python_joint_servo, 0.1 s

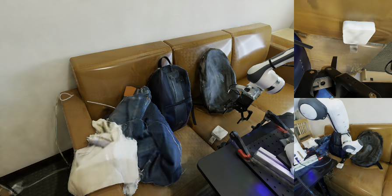R joints -71 72 27 -109 -14 137 -144, 352 -157 120, -15 65 -74, -97 -23 0, 88. Camera 26 617 823, 65 -38 -66, -45 -89 6
arm.servo_j([-1.235, 1.262, 0.470, -1.909, -0.237, 2.395, -2.511])
arm.gripper.move(0.088)

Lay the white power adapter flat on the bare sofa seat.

arm.servo_j([-1.257, 1.245, 0.484, -1.927, -0.237, 2.388, -2.499])
